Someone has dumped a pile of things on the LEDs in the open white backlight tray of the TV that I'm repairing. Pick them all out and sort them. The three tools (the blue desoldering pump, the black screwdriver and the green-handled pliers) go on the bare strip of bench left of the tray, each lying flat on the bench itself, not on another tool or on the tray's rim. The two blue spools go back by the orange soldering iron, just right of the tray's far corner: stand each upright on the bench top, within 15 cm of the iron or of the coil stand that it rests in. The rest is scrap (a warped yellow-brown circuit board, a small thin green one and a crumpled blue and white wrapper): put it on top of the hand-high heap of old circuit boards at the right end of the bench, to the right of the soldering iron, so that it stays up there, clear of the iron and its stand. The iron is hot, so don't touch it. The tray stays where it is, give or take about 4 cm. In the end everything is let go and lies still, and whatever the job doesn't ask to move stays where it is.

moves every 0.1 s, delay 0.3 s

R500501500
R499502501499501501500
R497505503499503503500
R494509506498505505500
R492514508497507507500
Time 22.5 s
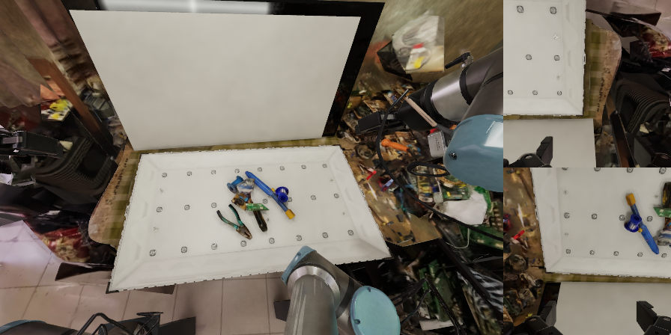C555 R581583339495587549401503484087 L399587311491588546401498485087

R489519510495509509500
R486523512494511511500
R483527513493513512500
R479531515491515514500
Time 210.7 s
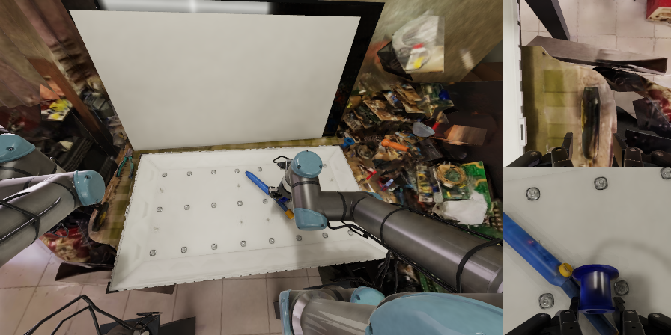C555 R543679336501599515600500496040 L375670315500600500400500492048

R500494500
R500488500
R500486500
R500481501
R500479501
R500477501
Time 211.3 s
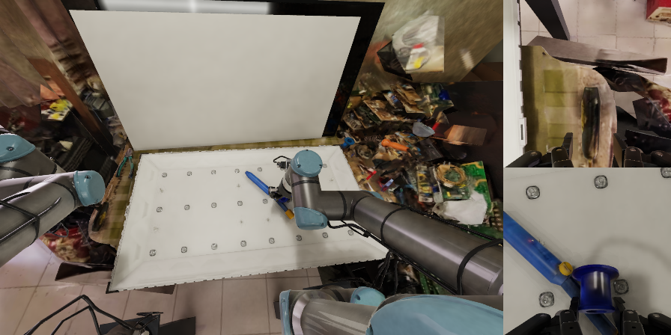C555 R543678335501599514600500496040 L375670315500600500400500492048

R500479501
R500477501
R500477501
R500477502
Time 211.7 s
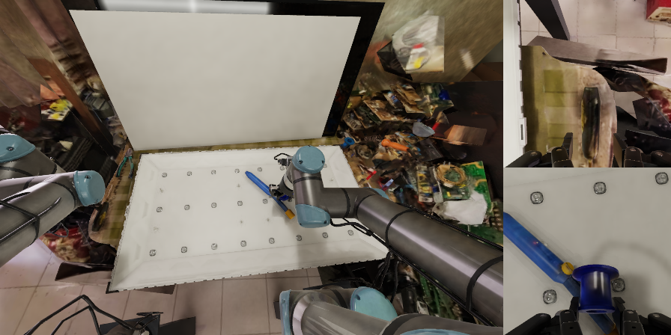C555 R543674335501599514600500496040 L375670315500600500400500492048

R500482502501492499490
R500487502501484498490
R500492501501477497490
R500495501500472496490
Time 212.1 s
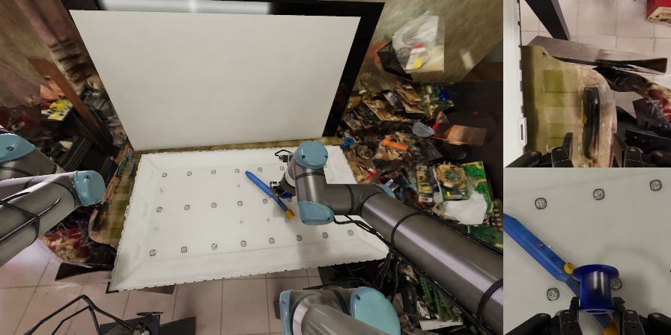C555 R543669335501599514600500496040 L375670315500600500400500492048

R500497501500469496490
R500497501500468495490
R500498502500468495490
R500498502500468495490
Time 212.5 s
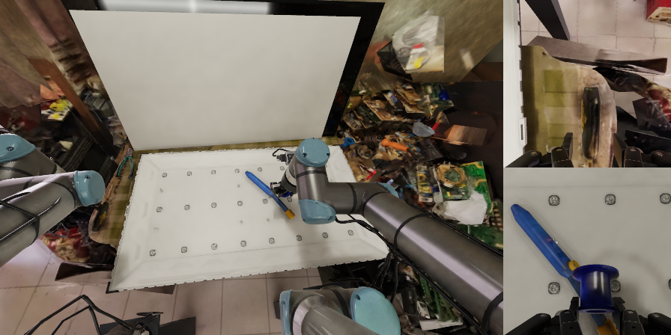C555 R543667335501599515599497513040 L375670315500600500400500492048

R500498502500467495490
R500498501500467495490
R500498501500475496490
R500498501500483498490
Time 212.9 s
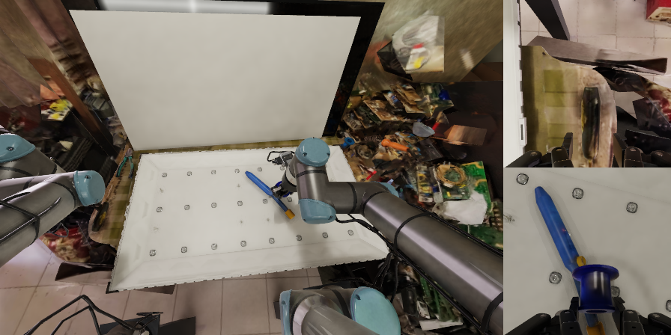C555 R543667335501599515592494539040 L375670315500600500400500492048

R500498501500490499490
R500498501500495500490
R500498501
R500498501
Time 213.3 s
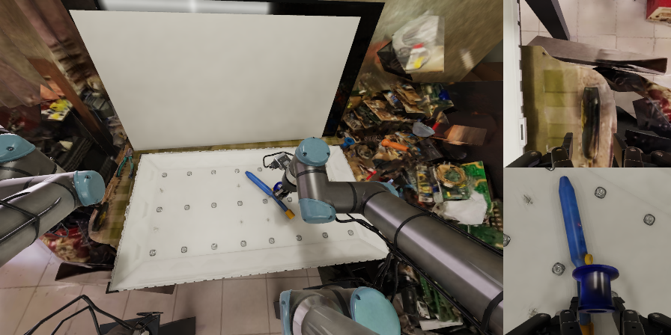C555 R543667335501599515581491558040 L375670315500600500400500492048

R500498501
hold
hold
R503500503501500498490
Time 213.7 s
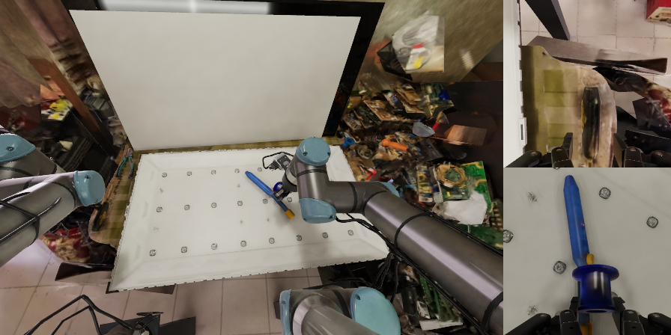C555 R543667335500599514579491561040 L375670315500600500400500492048

R513500511501498495490
R528501522500494490490
R546501536500490484490
R565501549498486477490
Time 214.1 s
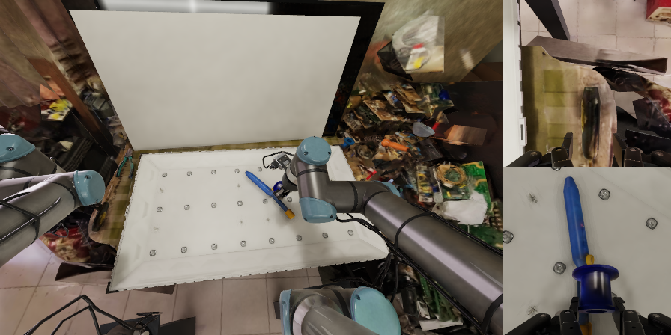C555 R544666336500599515579490561040 L375670315500600500400500492048

R584501560496482471490
R600500567493479466490
R614500571489477462490
R591500555490482470490
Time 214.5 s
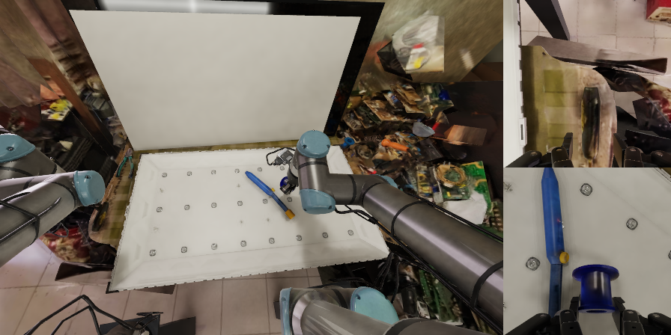C555 R553666344511598516572481566040 L375670315500600500400500492048

R597499554486482469490
R603498552482482468490
R614497553477481465490
R621497551473481463490
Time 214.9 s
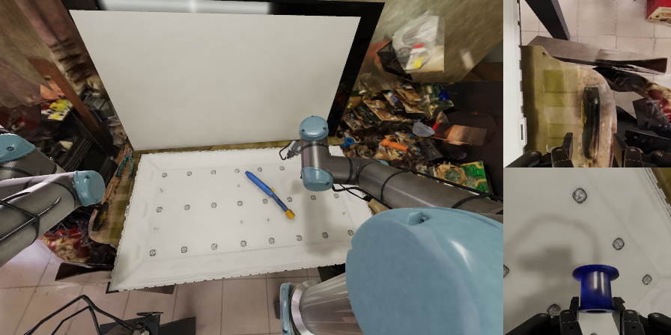C555 R577666360536592514552468579040 L375670315500600500400500492048

R620497545470483464490
R613497537469485466490
R602498529469488470490
R587498522471491474490
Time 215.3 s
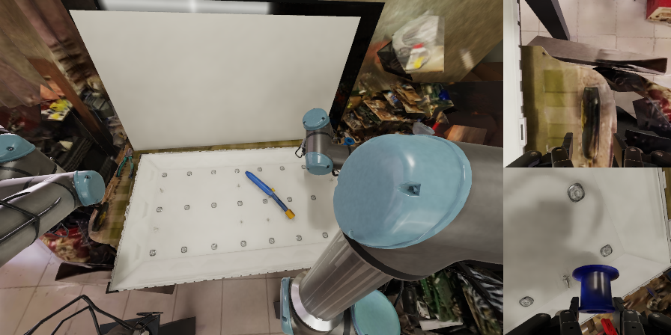C555 R603665373559580507530470591040 L375670315500600500400500492048

R570499515475494479490
R550500510481496485490
R532501506488498491490
R518501503493499495490
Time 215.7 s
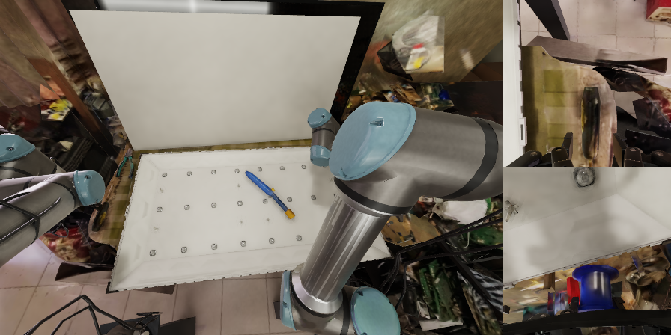C555 R628664381578563497513488598040 L375670315500600500400500492048

R509501501496500497490
R504501500
R501501500
hold
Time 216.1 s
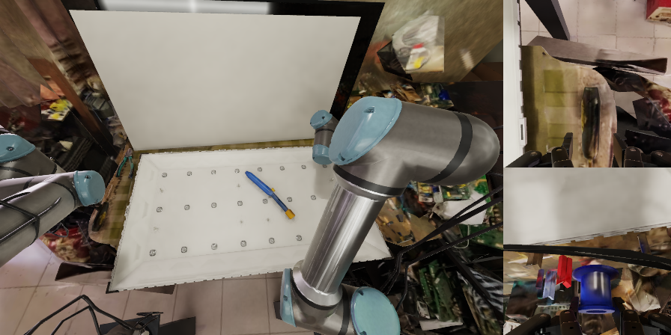C555 R638664383584554492510499599040 L375670315500600500400500492048

hold
hold
hold
hold
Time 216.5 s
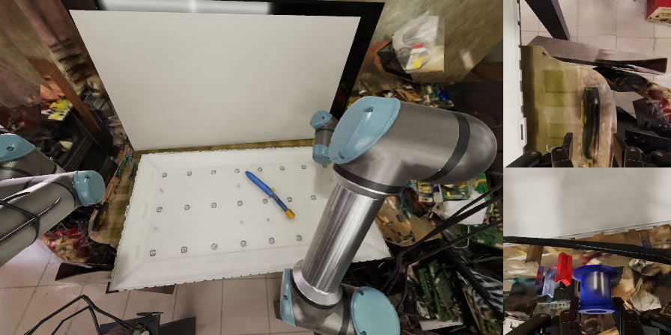C555 R639664383584553491511500599040 L375670315500600500400500492048

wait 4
R500506500
R501512500
R501513499
R501518499
R501520499
R501518499
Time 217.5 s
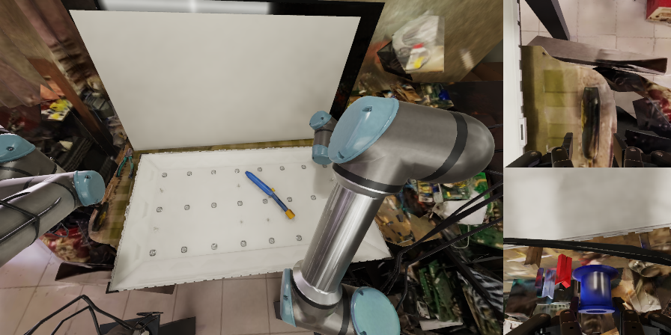C555 R638665384584553491511500599040 L375670315500600500400500492048

R500520499
R500521499
R500518499
R501517499
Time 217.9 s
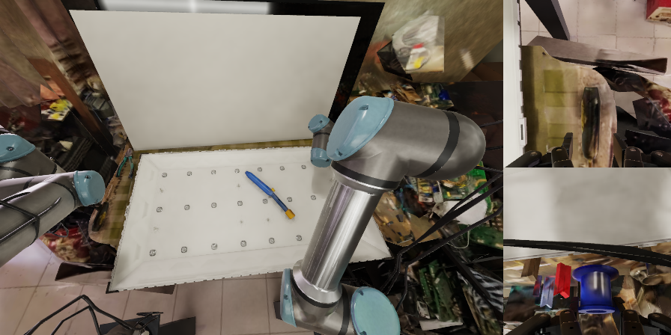C555 R638669384584553491511500599040 L375670315500600500400500492048

R501516499
R501516499
R501516499
R501512499500500500520
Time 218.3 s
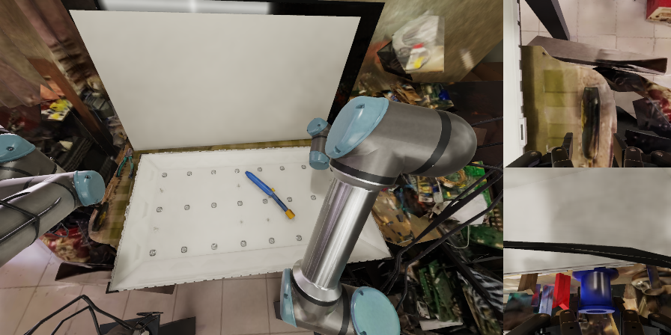C555 R638673384584553491511500599040 L375670315500600500400500492048

R500509499500500500520
R500505499500500500520
R500503499500500500520
R501502499500500500519
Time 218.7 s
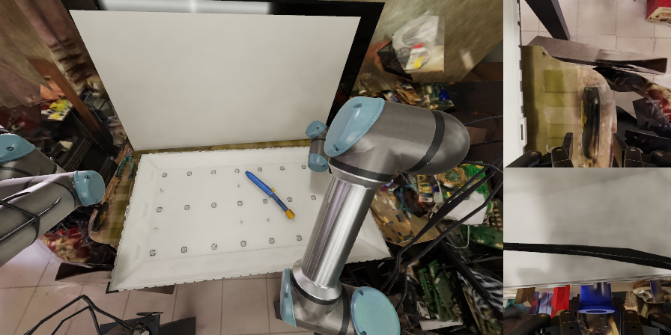C555 R638677384584553491511500599040 L375670315500600500400500492048

R501502499500500500505
hold
hold
hold
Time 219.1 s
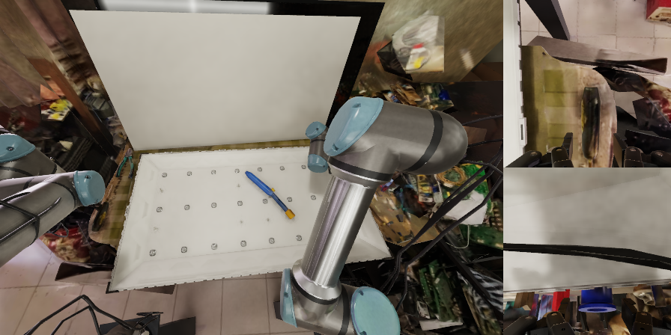C555 R638677384585553491510500599060 L375670315500600500400500492048

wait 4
R499493500
R498487500
R497481500
R497477500
R496476500
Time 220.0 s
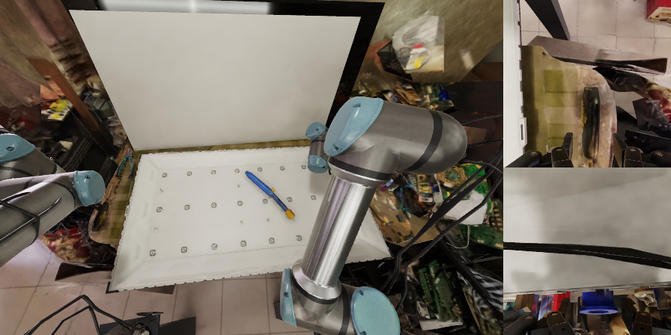C555 R639678383584553491510500599060 L375670315500600500400500492048

R494476500500500500528
R492476500500500500528
R490476499500500500528
R488476500500500500528
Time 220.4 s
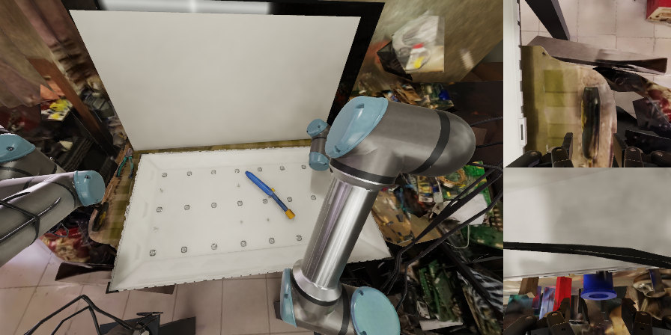C555 R638673383584553491511500599060 L375670315500600500400500492048

R491481500501500500519
R493486501501500500505
R496491501
R497494501
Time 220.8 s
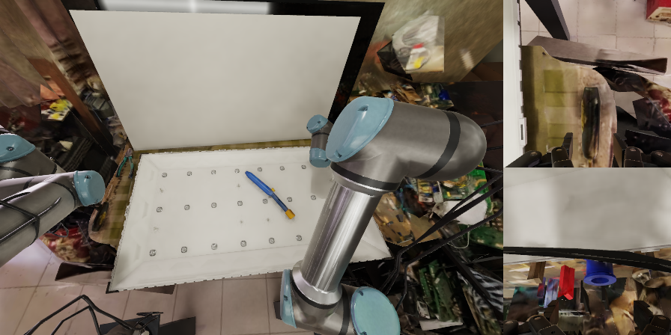C555 R636668383584553490511501599085 L375670315500600500400500492048

R498496501
R498497501
R499497501
R499498501
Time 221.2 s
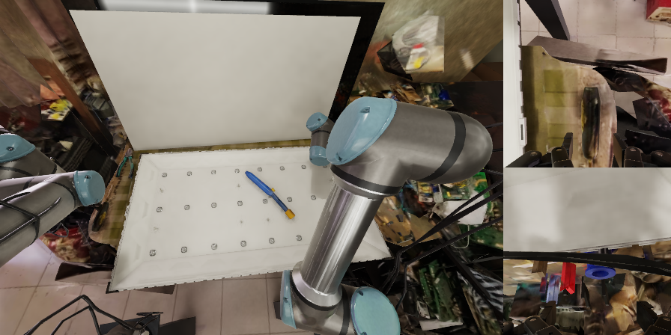C555 R635666382584553491511501599087 L375670315500600500400500492048

hold
hold
hold
hold
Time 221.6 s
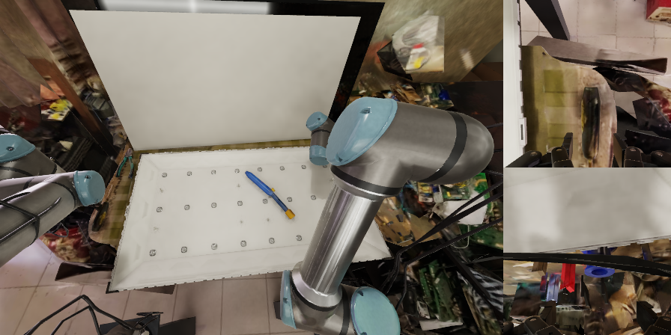C555 R635665383584553491511500599087 L375670315500600500400500492048

hold
R500495499500499503500
R498481496500498511500
R493461490500497521500
R485441481500495530500
R474427471502493536500
R467423466503493537500
R467433468504493531500
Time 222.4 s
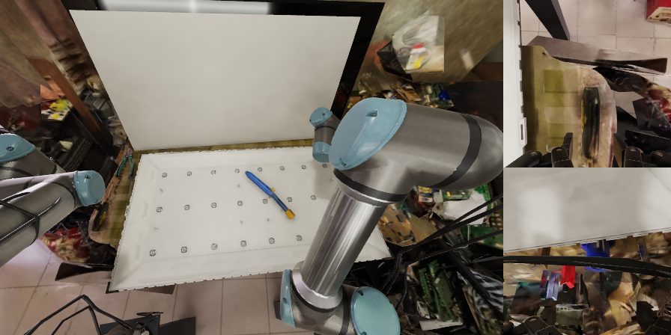C555 R634661382580560492509501600087 L375670315500600500400500492048

R475453475503495521500
R483471484502497513500
R491485491501498506500
R496493495500499503500
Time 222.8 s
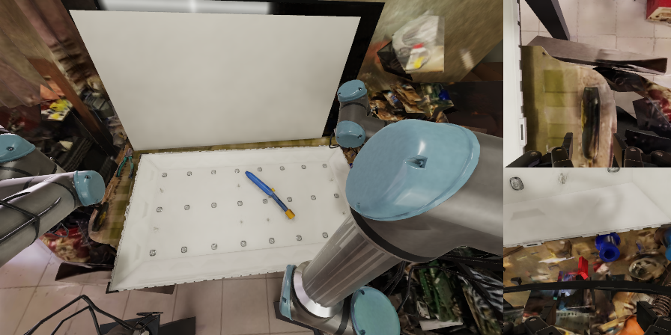C555 R628644376560580497504501600087 L375670315500600500400500492048

R499497498
hold
hold
hold
